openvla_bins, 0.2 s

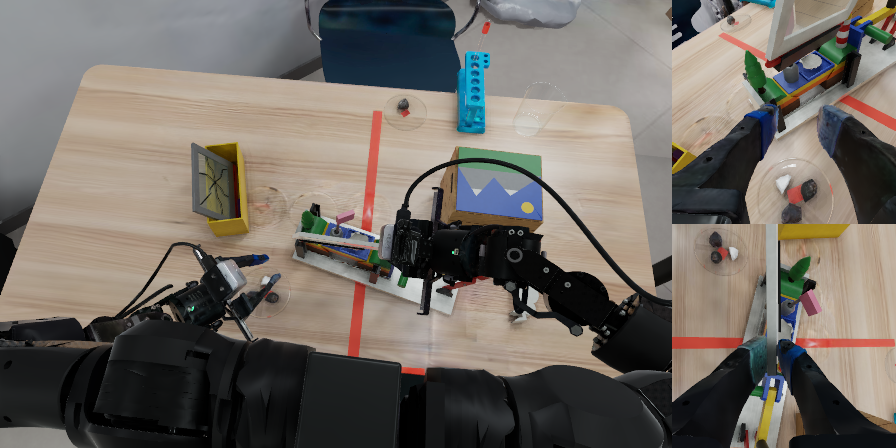R 69 32 687, -65 -2 76, 13 -99 8, 6. L -103 69 747, 75 -41 52, 56 81 -18, 27. Camera 863, 0 -39 -92

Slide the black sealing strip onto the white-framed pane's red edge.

124 126 131 106 141 138 0 123 131 132 108 121 114 78
